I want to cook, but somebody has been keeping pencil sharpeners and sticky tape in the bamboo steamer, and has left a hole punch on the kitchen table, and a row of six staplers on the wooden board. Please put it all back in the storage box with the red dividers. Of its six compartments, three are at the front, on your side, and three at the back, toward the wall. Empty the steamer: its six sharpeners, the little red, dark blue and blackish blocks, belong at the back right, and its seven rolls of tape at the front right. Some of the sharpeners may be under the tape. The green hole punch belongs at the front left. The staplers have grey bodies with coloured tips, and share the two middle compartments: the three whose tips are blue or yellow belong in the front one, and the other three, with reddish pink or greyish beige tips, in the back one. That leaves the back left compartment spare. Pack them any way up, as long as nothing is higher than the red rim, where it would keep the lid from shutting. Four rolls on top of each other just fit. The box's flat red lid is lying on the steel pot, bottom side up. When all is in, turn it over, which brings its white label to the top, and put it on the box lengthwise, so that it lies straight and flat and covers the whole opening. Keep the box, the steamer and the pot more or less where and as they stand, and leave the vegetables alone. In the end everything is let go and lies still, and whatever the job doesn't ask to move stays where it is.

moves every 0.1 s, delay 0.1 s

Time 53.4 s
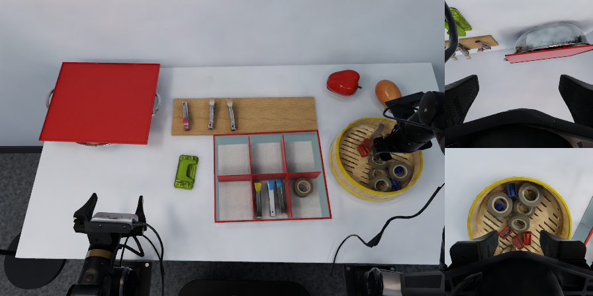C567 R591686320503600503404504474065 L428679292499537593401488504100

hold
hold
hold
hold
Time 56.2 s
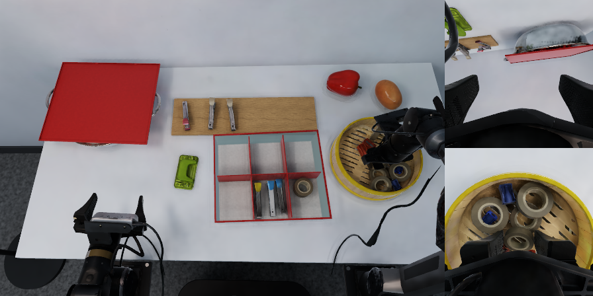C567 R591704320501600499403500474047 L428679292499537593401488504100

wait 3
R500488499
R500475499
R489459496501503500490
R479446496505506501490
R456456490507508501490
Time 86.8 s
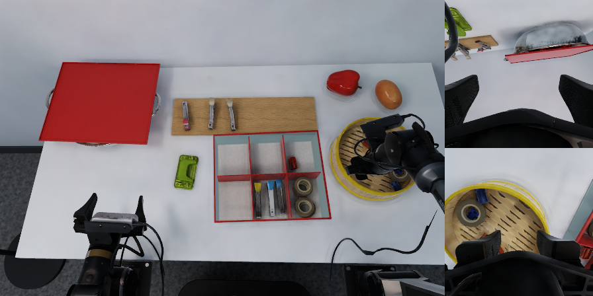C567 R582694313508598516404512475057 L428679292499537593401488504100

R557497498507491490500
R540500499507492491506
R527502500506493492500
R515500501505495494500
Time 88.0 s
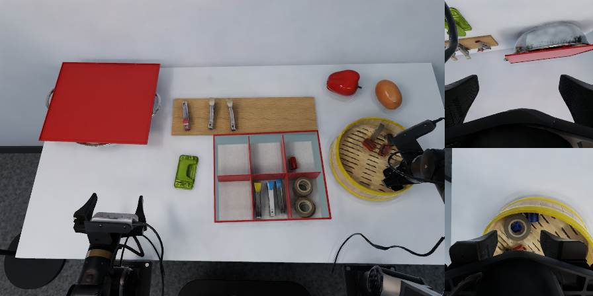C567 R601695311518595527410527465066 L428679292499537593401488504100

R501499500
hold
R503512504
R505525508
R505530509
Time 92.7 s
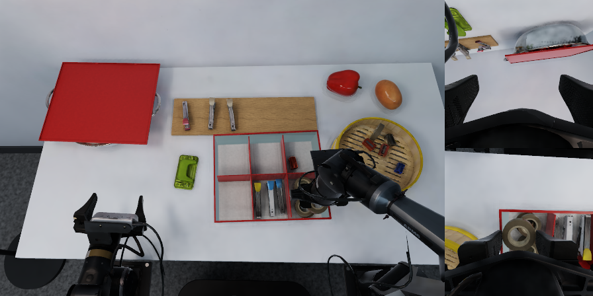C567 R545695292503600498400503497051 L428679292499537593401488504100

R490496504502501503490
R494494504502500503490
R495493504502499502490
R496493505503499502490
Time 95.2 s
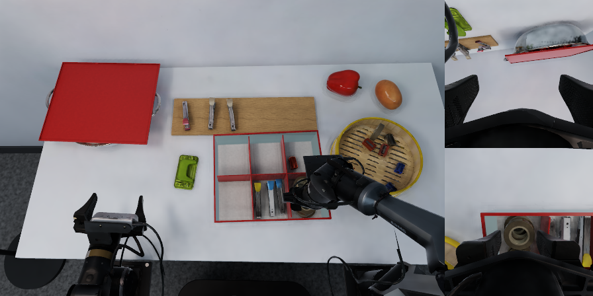C567 R542701293499600500400499499054 L428679292499537593401488504100

R566473525500519499492
R578485529500518499494
R583492532500517500492
R584494533501517500495
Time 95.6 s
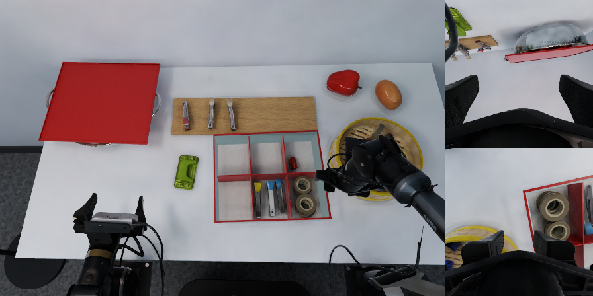C567 R563694301500600500402500521044 L428679292499537593401488504100

R582496533500517500493
R580497531500517500495
R569498527500513500495
R560499523500510500500
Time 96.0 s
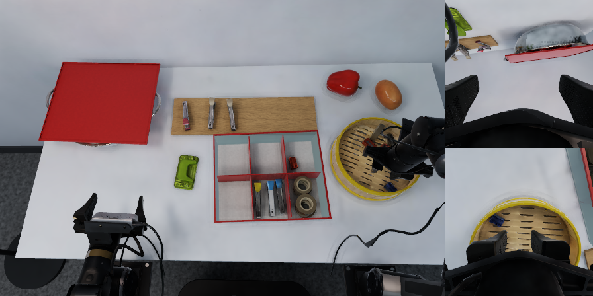C567 R591693311500600501409500541036 L428679292499537593401488504100

R541502515499509500500
R528505510499508500500
R514503504499506500500
R508500503500503500500
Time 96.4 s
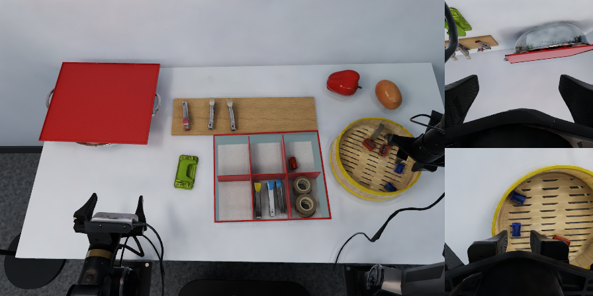C567 R604695316500600500413500550035 L428679292499537593401488504100

R504498502
R503497502
R503497502
R503497501
R502498501
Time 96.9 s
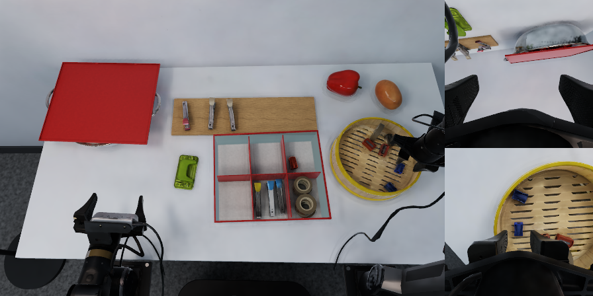C567 R605695316500600500414500551035 L428679292499537593401488504100

R501499501
hold
hold
hold
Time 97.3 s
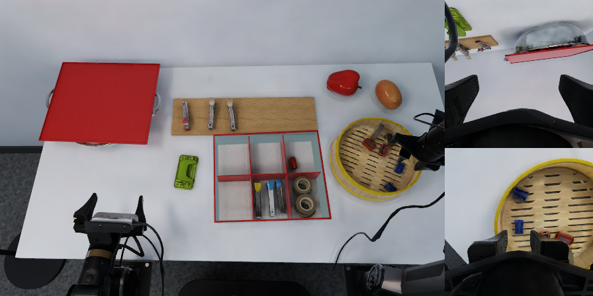C567 R605695317500600501414500551035 L428679292499537593401488504100

hold
R500510499
R500519499
R500528499
R500533498
R499528498
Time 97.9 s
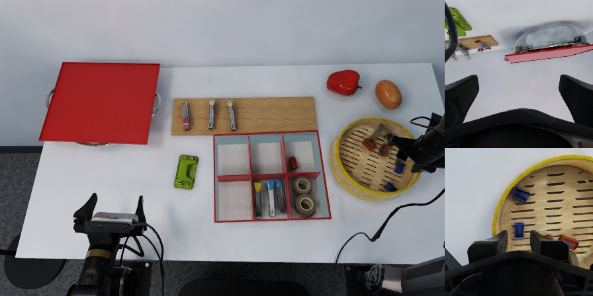C567 R605700317500600500414500551035 L428679292499537593401488504100

R499522499
R499514499
R499509498
R499506497
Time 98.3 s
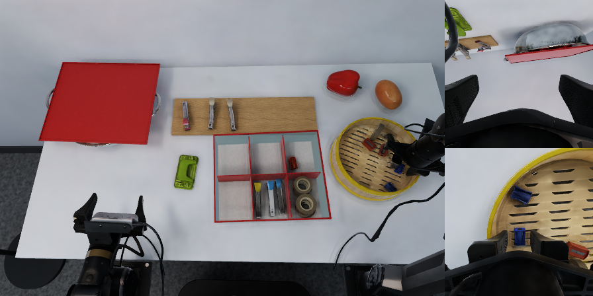C567 R605706317500600500414500551035 L428679292499537593401488504100

R498505497
R498504497499500501490
R498504497499500501490
R498503497499500500478
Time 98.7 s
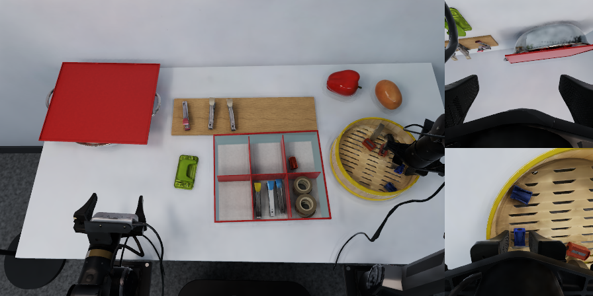C567 R605707317500600500414500551028 L428679292499537593401488504100

R499502497499500500482
R499501498500500500484
R499501498500500500484
R499501498500500500484
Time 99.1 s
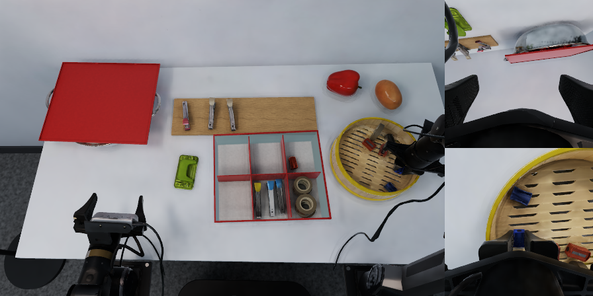C567 R605707317500600500414500552016 L428679292499537593401488504100

R499501498
hold
hold
hold
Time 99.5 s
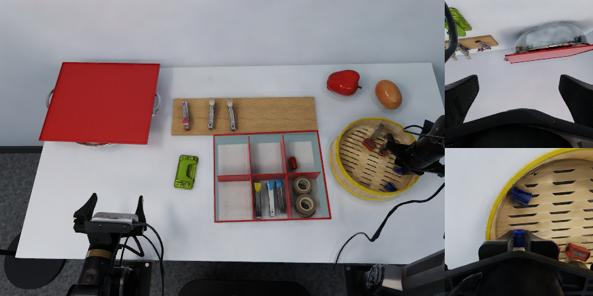C567 R605707317500600501414500552016 L428679292499537593401488504100

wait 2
R499487499
R499473499
R489455503500495502490
R481440510503489503490
R456452519504485503490
R434469524504483504490
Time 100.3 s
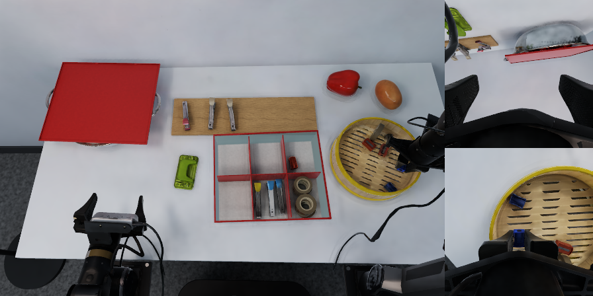C567 R601696316497600498412498547016 L428679292499537593401488504100

R420484526504482505490
R416489527505483505490
R416491528505483506490
R415492528504483506490
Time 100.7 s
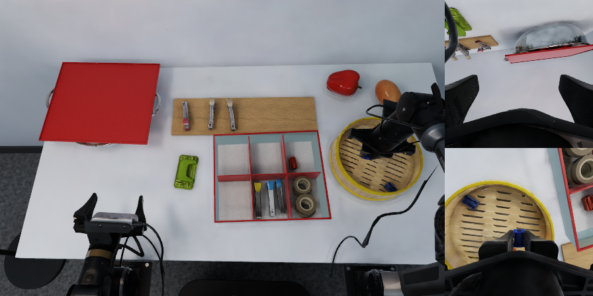C567 R576693323492600499404493528016 L428679292499537593401488504100

R419492528504483506490
R422493526504484506490
R435498521504486505490
R445502518503489505490
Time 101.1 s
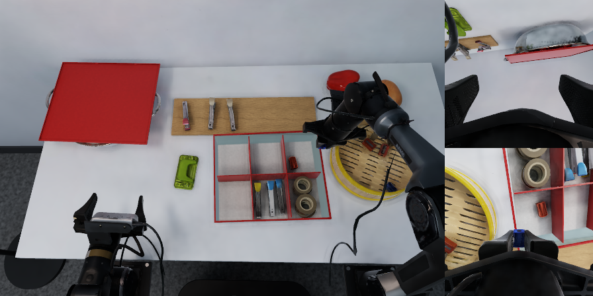C567 R550693330487599499401487508016 L428679292499537593401488504100

R460503515503492504490
R470501514504494503490
R482497512504497502490
R490493512504498502490
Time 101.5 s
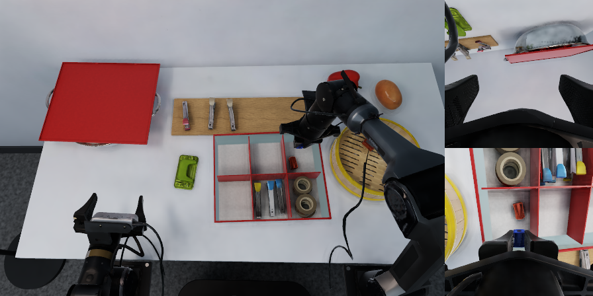C567 R539697332485599496401485500016 L428679292499537593401488504100

R493491511504499502490
R495491510504499502490
R495492509504499502490
R495492509504499502490
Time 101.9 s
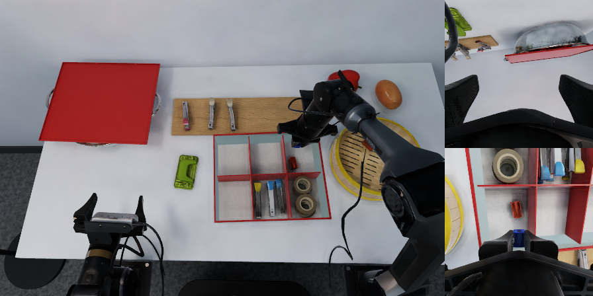C567 R538697333484599497401484500016 L428679292499537593401488504100

R496493508503499501490
R497495506
R499497503
hold
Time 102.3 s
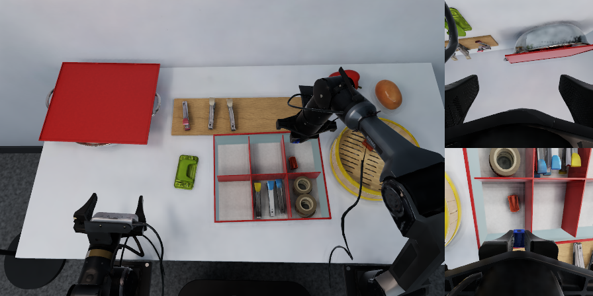C567 R537695335483599500401483499016 L428679292499537593401488504100

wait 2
R500514498
R500527498
R501539498
R502545496
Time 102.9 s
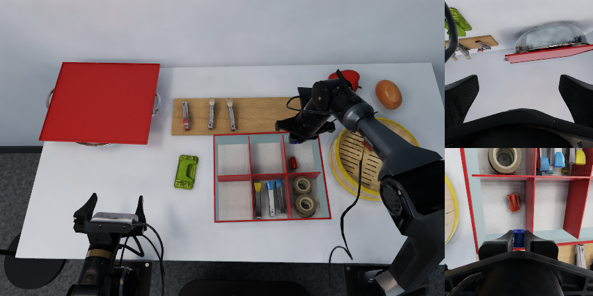C567 R536699335483599500401483498016 L428679292499537593401488504100

R502539497
R502530497
R502518498500501500506
R502509498
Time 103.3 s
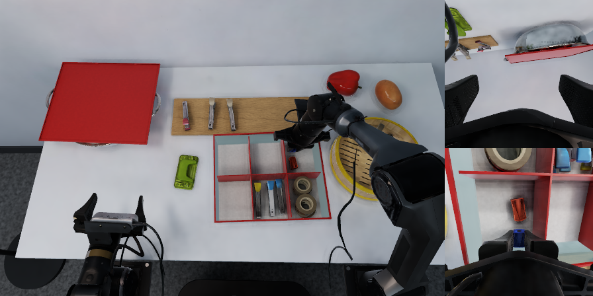C567 R537711335483599499401483498016 L428679292499537593401488504100

R502504498500501500514
R502502497
R502490497
R501475498499501500492
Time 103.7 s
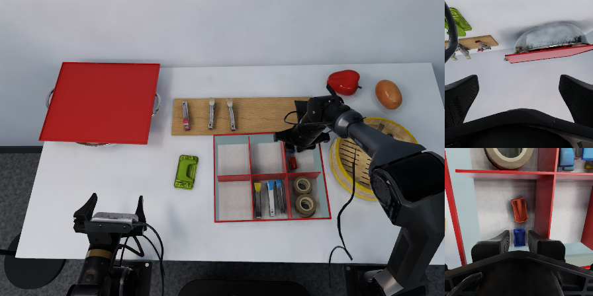C567 R537712335484599500401484498029 L428679292499537593401488504100

R506453496500498499494
R510436496501495497500
R535448486502492496500
R558467476502491494500
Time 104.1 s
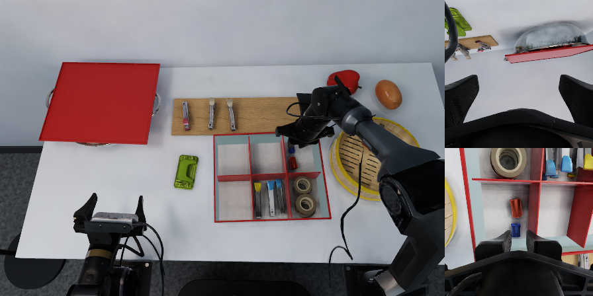C567 R538699333484599499402484494023 L428679292499537593401488504100

R576486468501489493508
R582496463500488492508
R582498463501488492508
R581498464501487492500
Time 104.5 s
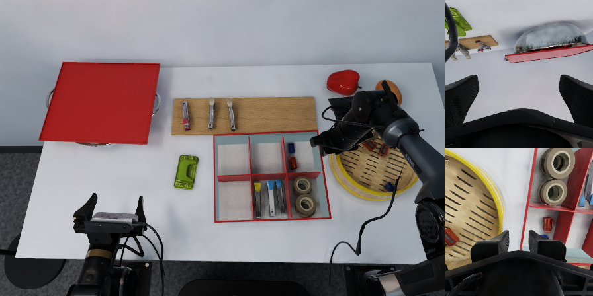C567 R560693323489599499402489483031 L428679292499537593401488504100

R575498467501488493506
R570498469502488493500
R558498474502490494500
R549498479502492495500
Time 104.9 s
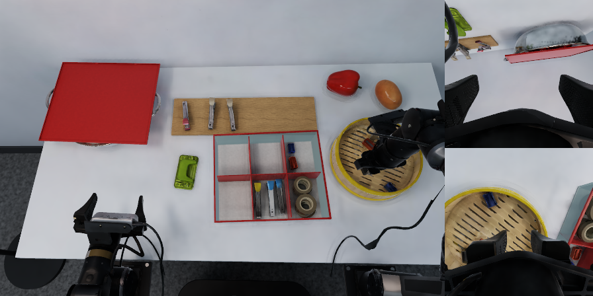C567 R583693311495600499404495471037 L428679292499537593401488504100

R535498485501494496500
R525499489501496497500
R515499493501497497500
R509499496
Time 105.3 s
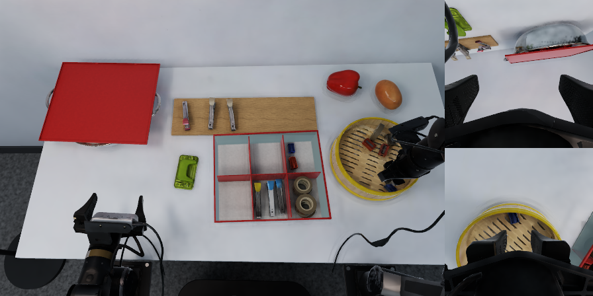C567 R593692307498600499406498465037 L428679292499537593401488504100

R505498498
R504498498
R504498498
R503499499
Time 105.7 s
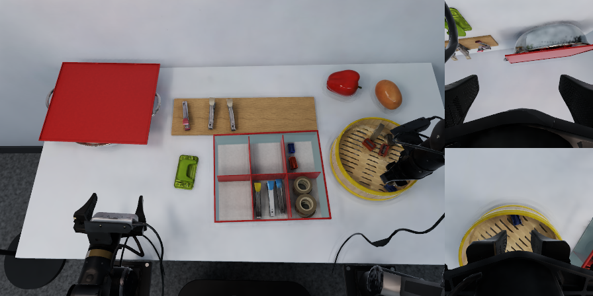C567 R594692306499600500407499464037 L428679292499537593401488504100

R502500499
hold
hold
hold
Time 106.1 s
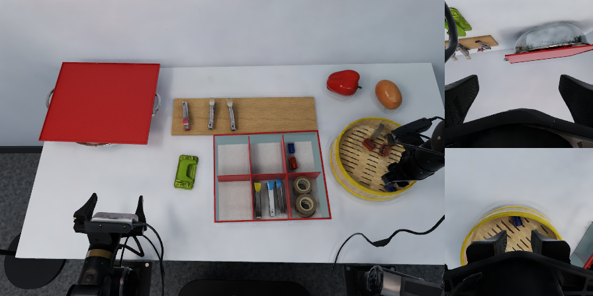C567 R595692306500600500407500464037 L428679292499537593401488504100

hold
R500512500
R500524500
R500534501
R500540501
R500534501
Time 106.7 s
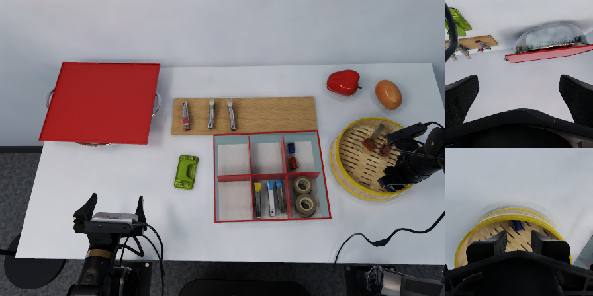C567 R595699306500600501407500464037 L428679292499537593401488504100

R500526501
R500516501
R499510501
R499507500
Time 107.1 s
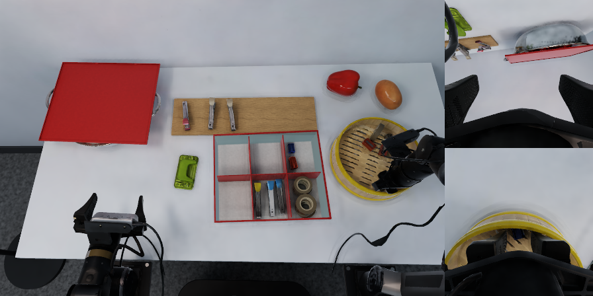C567 R595706306500600501407501464037 L428679292499537593401488504100

R499505499
R499504499498501501493
R499504498498501501493
R499503498498501501477
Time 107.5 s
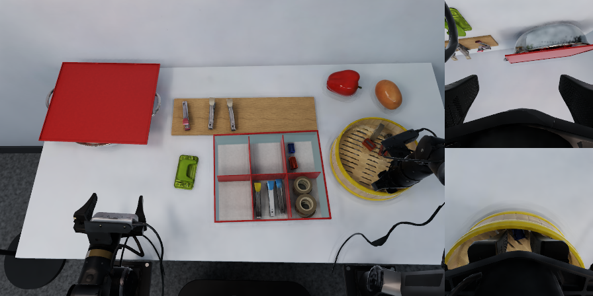C567 R595707306500600501407501464033 L428679292499537593401488504100

R499501499499500501480
R499500499499500501478
R499500500499500501482
R500500500499500500482
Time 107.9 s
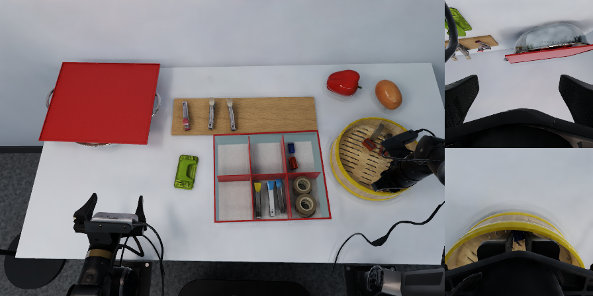C567 R595707306500600501407500464019 L428679292499537593401488504100

R500500501500500500482
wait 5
R499487505
R497475510
R488457515500504498490
R479444517501508497490
